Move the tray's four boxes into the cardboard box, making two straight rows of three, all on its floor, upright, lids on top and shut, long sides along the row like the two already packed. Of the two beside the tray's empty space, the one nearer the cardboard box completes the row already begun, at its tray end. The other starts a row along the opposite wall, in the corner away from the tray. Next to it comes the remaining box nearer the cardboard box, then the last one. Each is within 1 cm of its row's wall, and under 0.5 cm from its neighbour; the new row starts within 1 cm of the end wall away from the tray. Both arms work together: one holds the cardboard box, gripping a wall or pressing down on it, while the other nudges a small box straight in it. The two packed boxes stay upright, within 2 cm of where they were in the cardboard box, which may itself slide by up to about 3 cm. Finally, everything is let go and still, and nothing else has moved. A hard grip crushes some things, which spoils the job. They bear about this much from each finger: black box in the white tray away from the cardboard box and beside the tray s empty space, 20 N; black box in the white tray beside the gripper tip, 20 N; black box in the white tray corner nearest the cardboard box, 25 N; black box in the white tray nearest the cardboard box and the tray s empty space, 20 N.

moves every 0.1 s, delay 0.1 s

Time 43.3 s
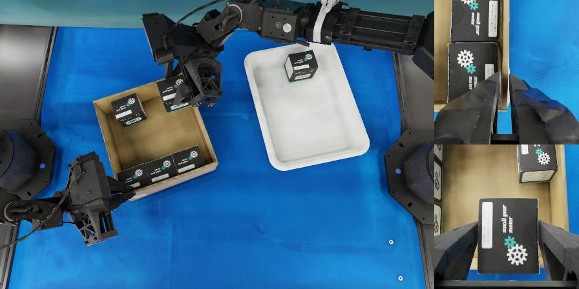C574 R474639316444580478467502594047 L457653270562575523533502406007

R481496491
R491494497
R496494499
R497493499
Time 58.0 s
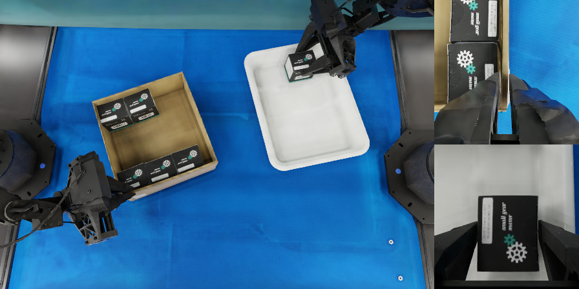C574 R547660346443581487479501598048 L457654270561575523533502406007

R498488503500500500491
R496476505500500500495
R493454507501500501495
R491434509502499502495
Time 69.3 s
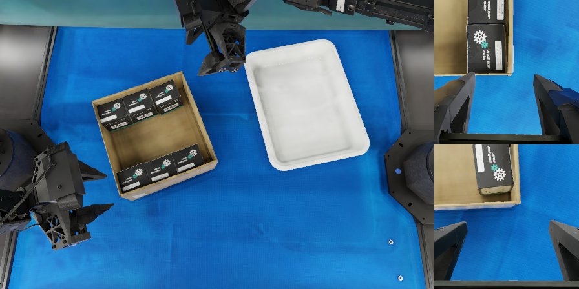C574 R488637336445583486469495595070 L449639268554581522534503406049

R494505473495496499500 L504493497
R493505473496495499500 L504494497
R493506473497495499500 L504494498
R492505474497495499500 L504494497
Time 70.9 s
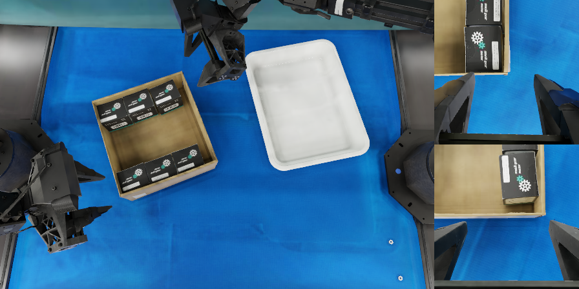C574 R487637329446581478464502593070 L449637267555581521533502406049

hold
hold
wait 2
R500501501505491500500 L504507501500499498500
R499503502510482500500 L507513503
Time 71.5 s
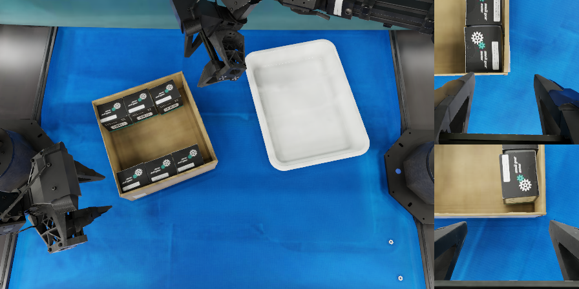C574 R487638329447582478463501593070 L450636267555581521533502406049

R498502503513475500495 L509522506501499497495
R497502503515473500495 L510529510502498497495
R497502502515472500491 L509530510502498497491
R496502501515471500492 L509529510503499498491
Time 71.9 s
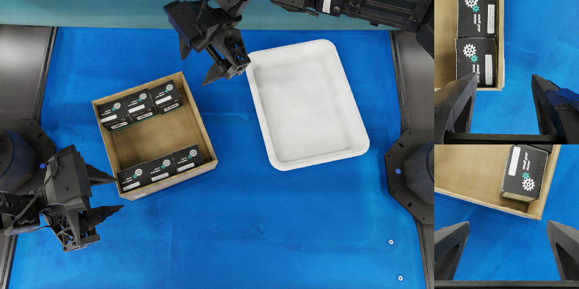C574 R487640331454585476437487577064 L454642268559577522534500406044

R496502500515471500491 L505525508503499499491
R496501498515471500495 L502521507502499500495
R495501497515471500493 L499518506
R495502497516471500495 L498517506
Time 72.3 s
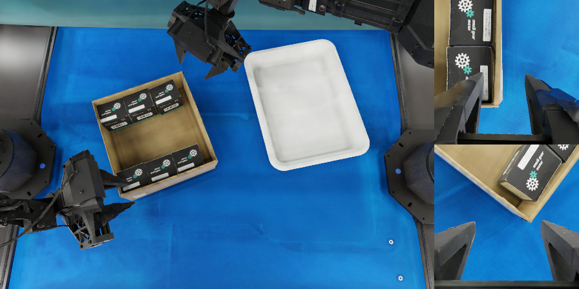C574 R486641332462589477415475546054 L457648268562575522534500406034

R496502498516471500493 L497516506
R496503498515471499500 L497515506502499501500
R496503499515471499494 L496512506502499501495
R496504499515471499500 L495508506501499501495
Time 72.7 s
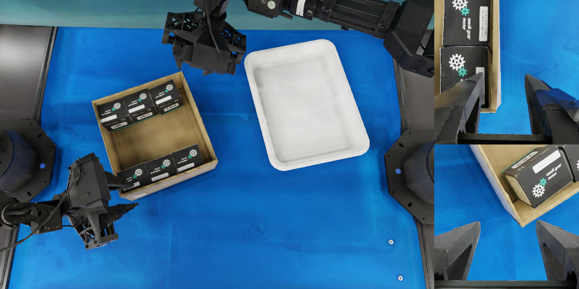C574 R485643333469593482405470507046 L458652268562575523534500406033

R496508499515473500494 L495507506501499502491
R496511498514475500500 L495506506501498502491
R496515498509484500500 L495506505501498502491
R498519497504493499500 L495506505501498502491
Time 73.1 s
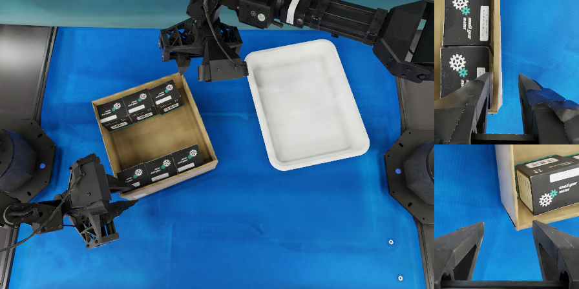C574 R484647334474596489409471471040 L458652269562575523534501406021

R500514496 L495505504500499501491
R501507496 L497503503500499501492
R501502495 L498502502500500500494
R501501495 L500500501500500500495
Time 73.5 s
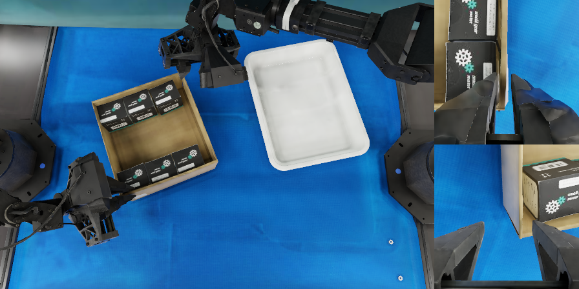C574 R484651334474596490409472468040 L457654270561575524535502406009

R500499496 L500500499500500500495
R500499497 L500500499500500500495
R500498499 L500500499500500500495
R500497500 L500500500500500500506
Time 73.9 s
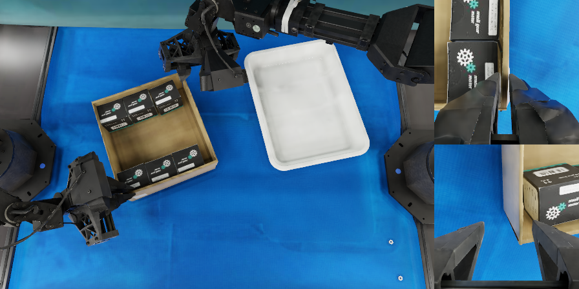C574 R484651333475596490410473467040 L457654270561575524535502406006

hold
hold
R499498500
R499498500
R499498500
R499498500
R499498501
R499498500
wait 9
R499503500
R496507499
R496512499
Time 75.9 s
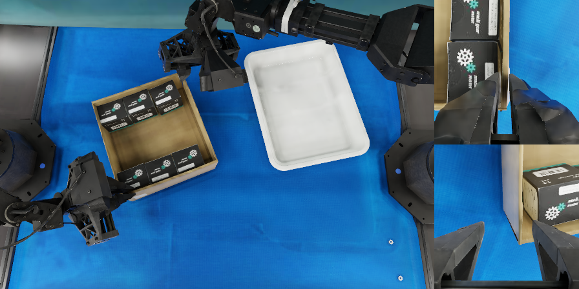C574 R484651333475596490410473467040 L457654270561575524535502406007

R495516497
R495521496
R495522496
R496522497
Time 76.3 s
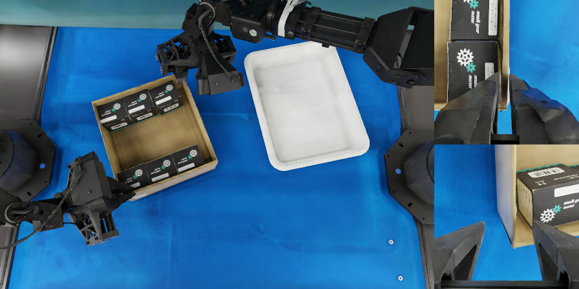C574 R482653332474596490410472466040 L457654270561575524535502406007

R497522498
R497519498
R496516497
R495514497
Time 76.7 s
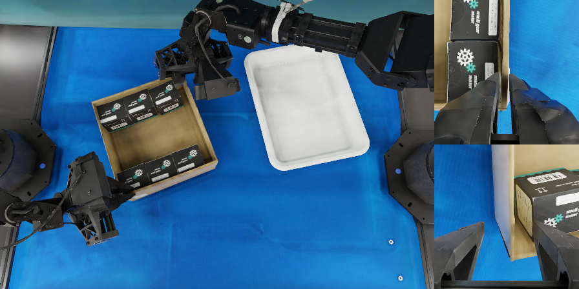C574 R480657332474596491410472466040 L457654270561575524535502406007

R495512496
R498512497
R500511498
R502511499
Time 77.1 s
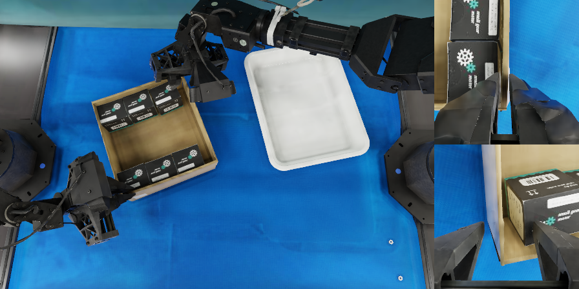C574 R478657331473596491410471466040 L457654270561575524535502406007

R502511500
R502511500
R502511499
R502510499
R502509499
R502510499
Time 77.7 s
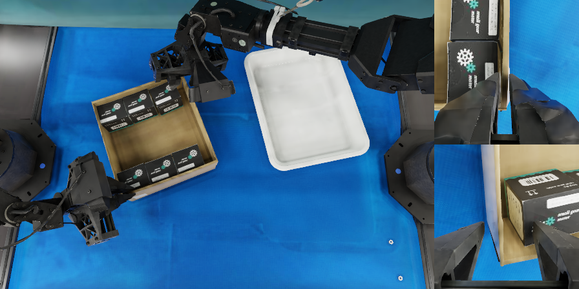C574 R478657331473596490410472467040 L457654270561575524535502406007

R502506500
R502502500
R501499500
R500494501
R503495502
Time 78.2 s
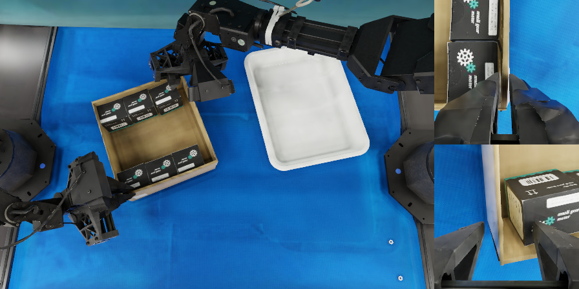C574 R478657331474596490410472467040 L457654270561575524535502406007

R508498502
R511499502
R513496503
R515495505
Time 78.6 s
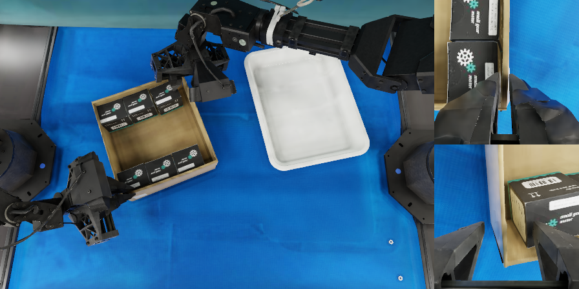C574 R479657331475596490410473467040 L457654270561575524535502406007

R515495506
R511495505
R507494505
R504494504
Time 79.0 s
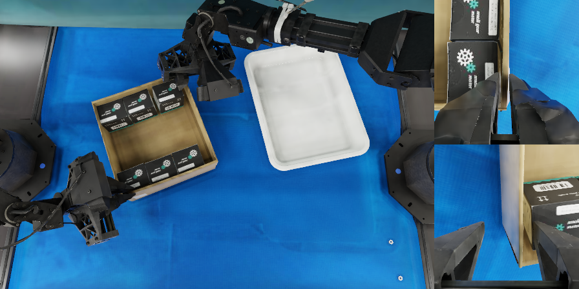C574 R482657331476596489409473467040 L457654270561575524535502406007

R504495503
R504495503
R504495504
R503495504
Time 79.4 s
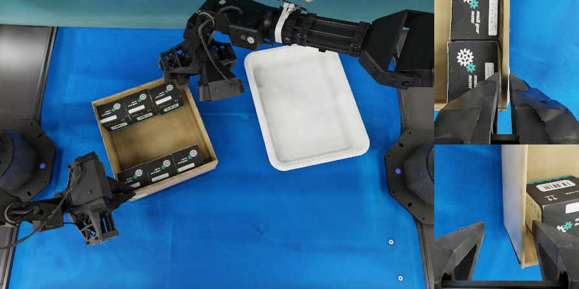C574 R483657331476596489409474467040 L457654270561575524535502406007

R501495502
R501497501
hold
hold
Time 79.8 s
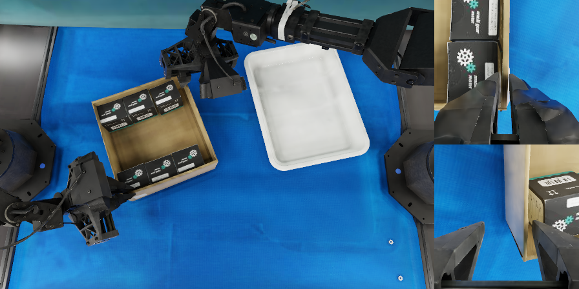C574 R483656332475596490410473467040 L457654270561575524535502406007

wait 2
R500502500
R500505500
R499507500
R499509500
R498511499
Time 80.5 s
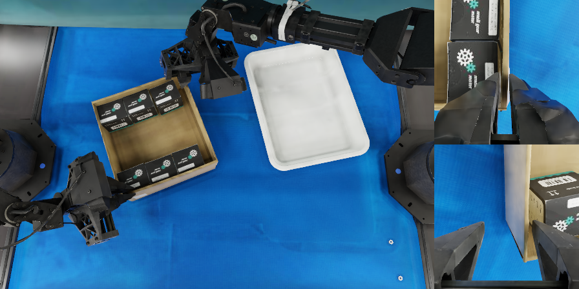C574 R483656332474596490410473467040 L457654270561575524535502406007

R498513498
R496513498
R495513496
R494514495
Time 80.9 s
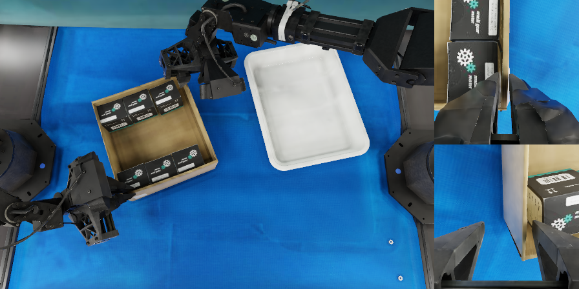C574 R483657332473596491410472467040 L457654270561575524535502406007

R492512495
R493511495
R495511495
R496511494
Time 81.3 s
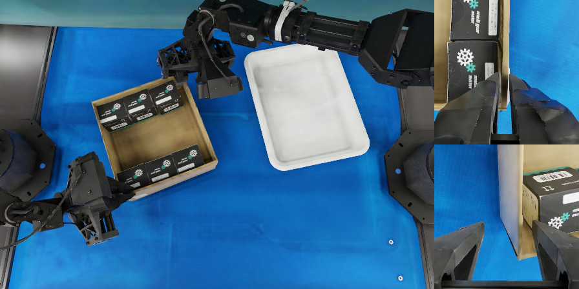C574 R481657333473596491410472467040 L457654270561575524535502406007

R497512495
R497512495
R497511495
R497508496
R498504497
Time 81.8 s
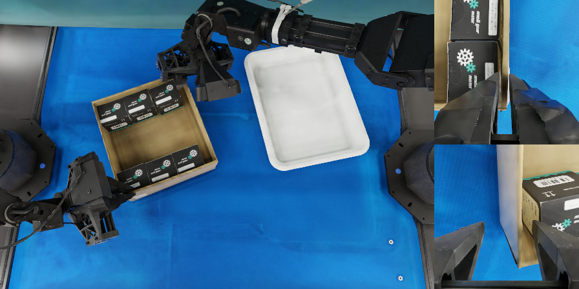C574 R481659332474596490410472467040 L457654270561575524535502406007

R500503499
hold
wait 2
R499501499
R498501498
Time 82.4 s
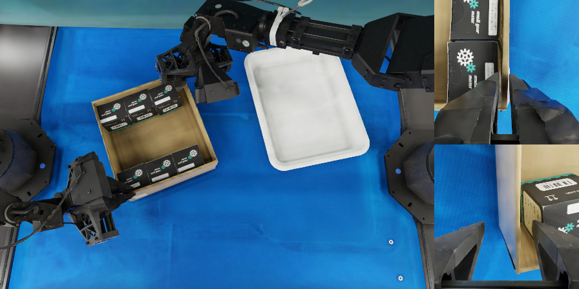C574 R481660331475596490410473467040 L457654270561575524535502406007

R497500498
R496499499
R497499499
R498499499
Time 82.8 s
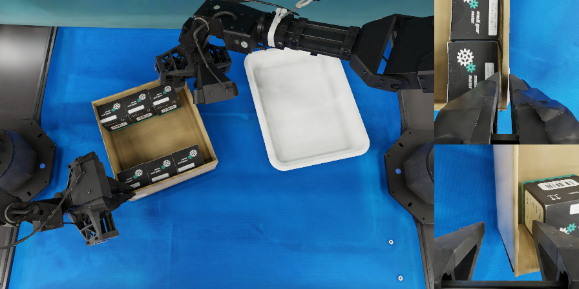C574 R480660331475596490409473467040 L457654270561575524535502406007

R498499499
R498499499
R499499499
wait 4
R502498500
R505496501
R505489501 L500500500500500500520
R504483502 L500500500500500500520
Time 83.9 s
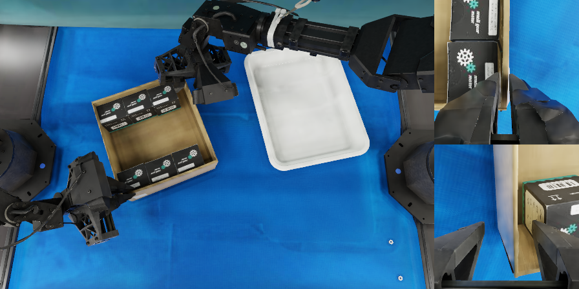C574 R480660331475596490409473467040 L457654270561575524535502406010

R504473502 L500499500500500500513
R503464504 L501499500
R506452506501501503515 L501491500500500501500
R509444508501501503515 L501483499499501502500
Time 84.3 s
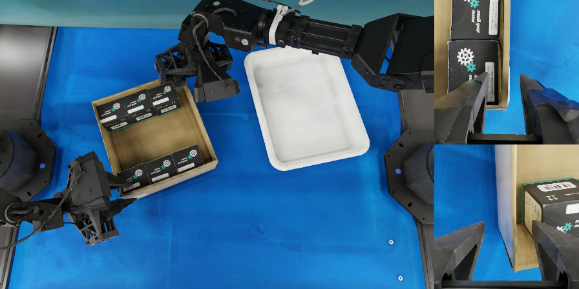C574 R481656330477597488409474467042 L456654270560576524535502406026

R510448510501501503514 L499471497497500503505
R509457510502501502507 L497463497496498503505
R508471511502502502500 L491465496496498503515
R506480512501502502500 L486468494497498502513
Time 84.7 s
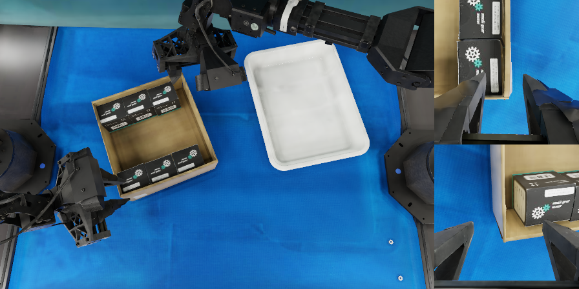C574 R483645329477597488410474465059 L454646270557579523534504406033

R505484511501502502500 L487474492497499501514
R505485511501502502500 L489478490498501500508
R505486510501502502500 L495485493
R505487510501502502500 L500491495
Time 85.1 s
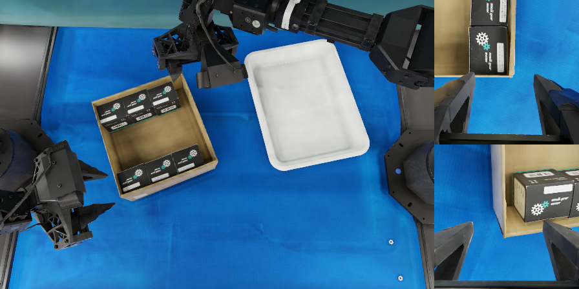C574 R483643330476597489410474465059 L449638269554581523536503407049

R504490509 L502494496
R503494505 L503495496
R501498501 L503495496
L503495495
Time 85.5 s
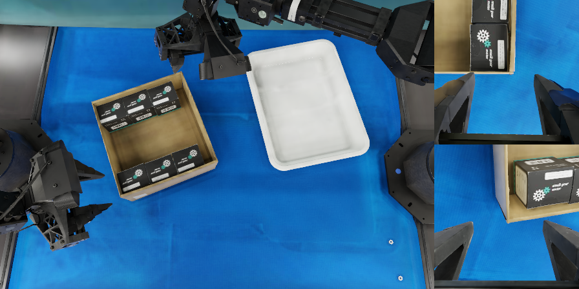C574 R484640333475596490410473467059 L449638269554581523536503407049

L503496496
L502498498
hold
hold
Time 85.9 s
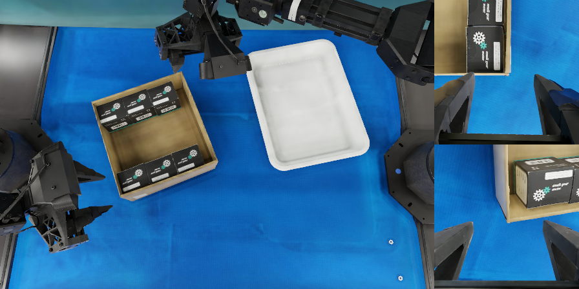C574 R484640333475596490410473467059 L450637268555581522535502406049

hold
hold
hold
hold
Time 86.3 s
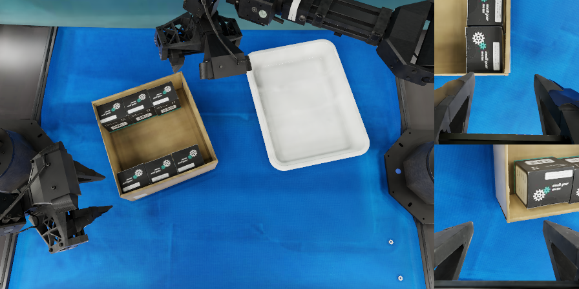C574 R484640333475596490410473467059 L450637267555581522535502406049

hold
hold
hold
hold
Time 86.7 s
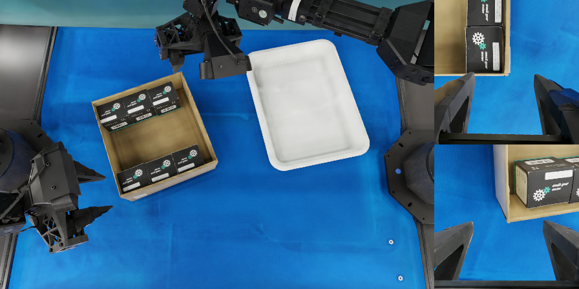C574 R484640333475596490410473467059 L450637267555580522535502406049

hold
hold
hold
hold
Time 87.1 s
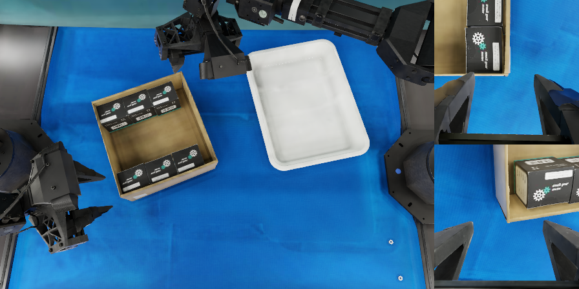C574 R484640333475596490410473467059 L450637267555580522535502406049

done
